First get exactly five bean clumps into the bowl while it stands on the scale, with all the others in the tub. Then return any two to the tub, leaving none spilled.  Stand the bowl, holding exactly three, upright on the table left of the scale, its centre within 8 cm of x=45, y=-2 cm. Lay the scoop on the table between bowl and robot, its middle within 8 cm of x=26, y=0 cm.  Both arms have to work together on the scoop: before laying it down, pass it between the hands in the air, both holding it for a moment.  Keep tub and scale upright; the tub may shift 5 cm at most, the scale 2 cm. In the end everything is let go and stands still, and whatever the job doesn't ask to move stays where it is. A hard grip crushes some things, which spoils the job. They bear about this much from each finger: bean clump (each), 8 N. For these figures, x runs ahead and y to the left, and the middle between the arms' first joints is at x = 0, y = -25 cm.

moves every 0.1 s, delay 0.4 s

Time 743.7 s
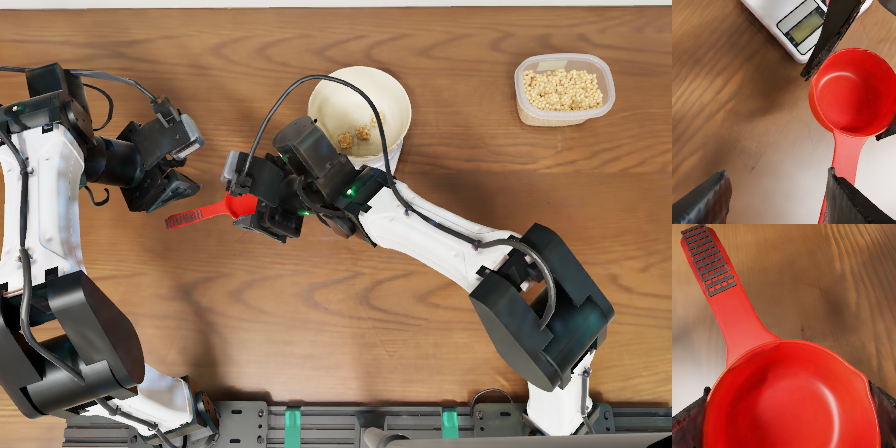C572 R460693320424564514517499598064 L445680326552583520550490414045

R497555478495502495500 L514500535491478503500
R501548482495502495500 L511500529493482503500
R504545484494502494500 L515502528492480503500
R504539489495503495500 L517503531492477504500
R504532491496502496500 L514502526494482503500
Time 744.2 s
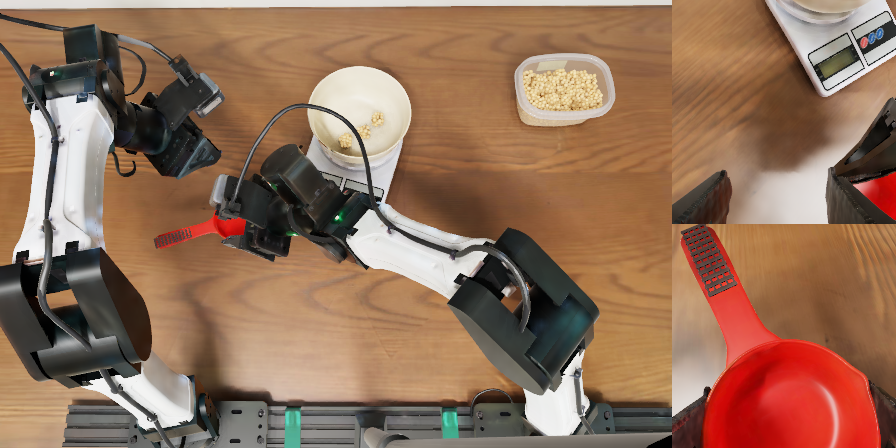C572 R455700315422561514515497599064 L451679338546586522566482427045

R506536489496502496500 L518505524493480503500
R506537489496501496500 L521506525493478504500
R507535489495501495500 L517505522495482504500
R507537489495501495500 L522507520494481504500
R507535490496501496500 L522508521494479504500
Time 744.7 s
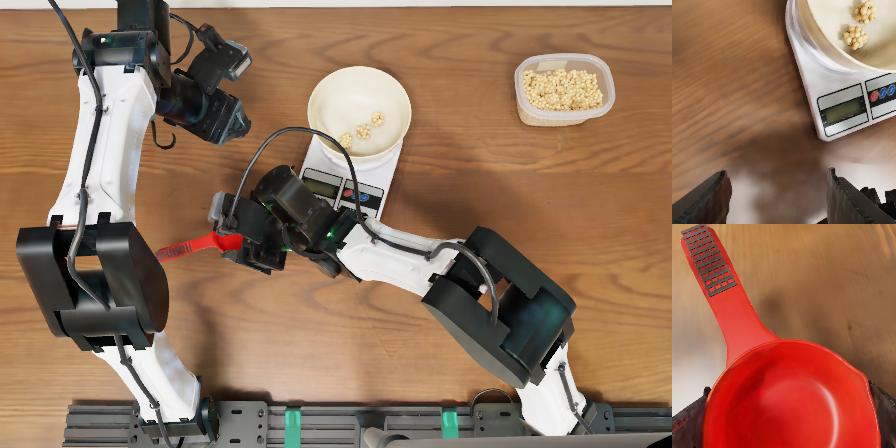C572 R453708312423562514516498599064 L459680348541589521580476445045

R507534490496501496500 L520507519495481504500
R508531489495501495500 L520508516495482504500
R508526490496501496500 L516507516496483504500
R507522490496501496500 L515506516497484504500
R507522490496501496500 L513506512497487503500
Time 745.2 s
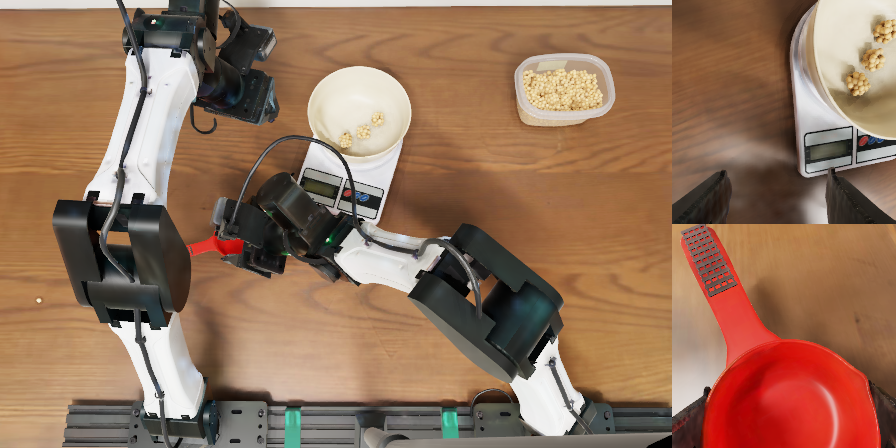C572 R453713312423562514516497599064 L470683354535592520590474464045

R507522490496501496500 L508505509497489503500
R507522490496501496500 L506504509498491503500
R506519492496501497500 L505503509499492504500
R504512496498501498500 L506504508499493504500
R501504499 L506504507499493504500
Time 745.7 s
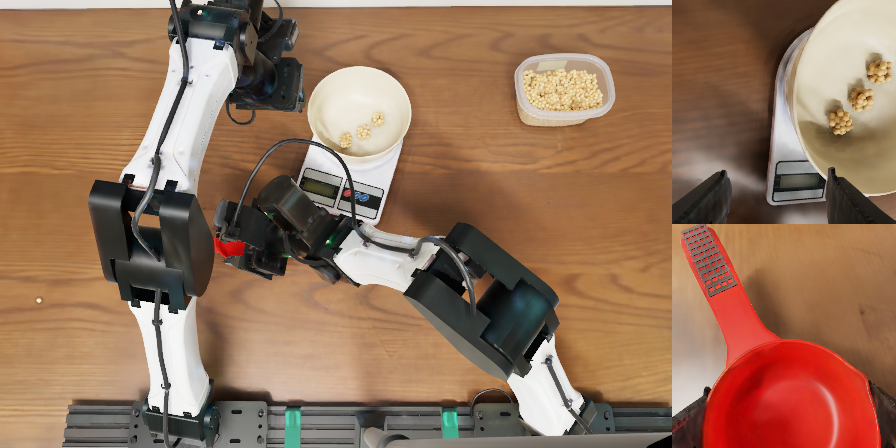C572 R453715311424563514516498599064 L478686359531593519594473481045

L506504508499494504500
L505503507500494504500
L503503507501495503500
L500502505501496503500
L499501506501498503500
